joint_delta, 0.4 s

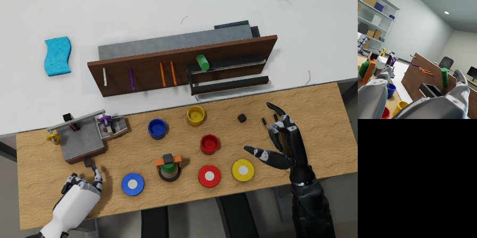R joints -3 -9 0 -15 8 -12 5, 399 -140 205, 38 89 24, 77 -45 45, 92, tips 6 75 176, 8 181 181, -6 95 121, -25 98 124, -43 98 120. L joints 3 52 -15 -20 113 -4 26, 380 267 78, 87 9 -48, 24 -94 26, 42, tips 4 109 164, 5 174 168, 14 112 108, 34 115 106, 51 120 104. Camera 182 60 1021, 31 -4 -95, -13 -99 0

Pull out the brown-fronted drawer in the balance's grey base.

L464527467540622519562497t500500500i500500500
